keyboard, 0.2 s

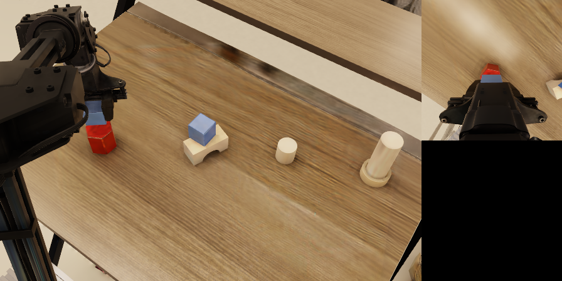R -165 515 422, 0 100 1, 100 0 7, 29. Camera 599, 0 81 58, 100 0 0

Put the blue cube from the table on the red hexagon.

> f3 x29
